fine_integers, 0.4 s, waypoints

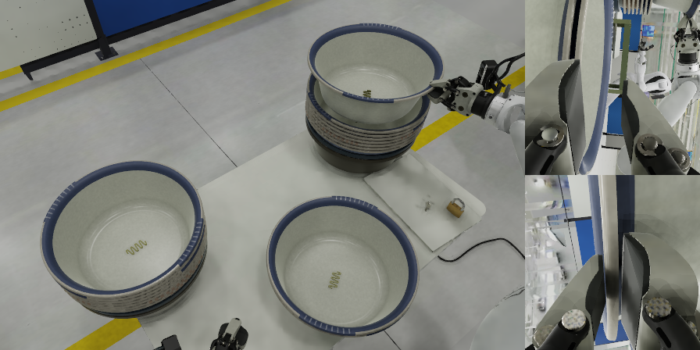R 586 -385 365, 97 20 -15, -15 -2 -99, 9. L 413 315 184, 58 -80 -13, 8 -11 99, 20. Camera 145 430 1043, 51 -35 -78, -56 -83 0
58603,-38467,36460,-14085,11597,-9821,926,41343,31456,18383,16407,5378,4655,1969

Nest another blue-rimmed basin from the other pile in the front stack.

51593,-34254,41633,-15249,8663,-7711,0,47437,39791,21951,15122,9410,8137,2002
